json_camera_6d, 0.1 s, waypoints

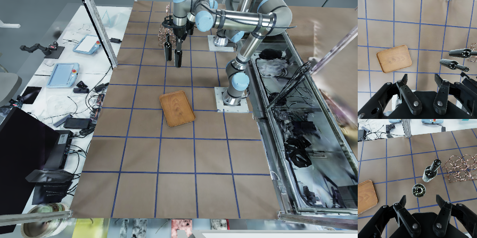R 21 -636 1221, -40 41 82, 14 -86 49, 88. L -6 -455 1000, -6 46 89, -5 -89 45, 80. Camera 1019, 3 -49 -87
{"right": {"position": [0.021, -0.636, 1.221], "rotation": [-0.908, -0.306, -0.287, 0.135, -0.862, 0.489], "gripper": 0.088}, "left": {"position": [-0.006, -0.455, 1.000], "rotation": [-0.997, 0.017, -0.075, -0.049, -0.889, 0.455], "gripper": 0.080}}

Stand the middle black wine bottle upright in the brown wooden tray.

{"right": {"position": [0.042, -0.718, 1.198], "rotation": [-0.906, -0.305, -0.293, 0.130, -0.860, 0.494], "gripper": 0.087}, "left": {"position": [0.004, -0.516, 1.034], "rotation": [-0.997, 0.022, -0.072, -0.052, -0.889, 0.455], "gripper": 0.062}}
